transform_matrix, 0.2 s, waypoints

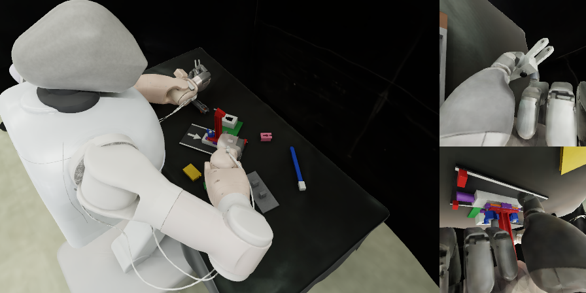R 386 -65 67, 16 38 -91, -92 -28 -28, 58, tips -54 -63 201, -50 -133 201, -22 -78 97, -3 -80 91, 16 -85 80. L 579 369 76, 45 89 0, 89 -45 3, 19, tips -41 82 194, -41 112 195, -25 78 97, -3 80 93, 15 86 83. Camera -18 -594 950, 36 49 -79, 80 -61 -1
right matrix: 0.363 -0.917 0.165 0.386 -0.881 -0.280 0.382 -0.065 -0.304 -0.284 -0.909 0.067; gripper: 0.058; thumb: -0.054 -0.063 0.201; index: -0.050 -0.133 0.201; middle: -0.022 -0.078 0.097; ring: -0.003 -0.080 0.091; little: 0.016 -0.085 0.080
left matrix: -0.021 0.891 0.454 0.579 0.015 -0.454 0.891 0.369 1.000 0.025 -0.004 0.076; gripper: 0.019; thumb: -0.041 0.082 0.194; index: -0.041 0.112 0.195; middle: -0.025 0.078 0.097; ring: -0.003 0.080 0.093; little: 0.015 0.086 0.083

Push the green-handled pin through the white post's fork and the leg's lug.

right matrix: 0.363 -0.917 0.166 0.386 -0.881 -0.280 0.382 -0.065 -0.304 -0.285 -0.909 0.067; gripper: 0.060; thumb: -0.054 -0.064 0.201; index: -0.050 -0.132 0.201
left matrix: -0.022 0.889 0.457 0.579 0.015 -0.457 0.890 0.369 1.000 0.026 -0.003 0.079; gripper: 0.002
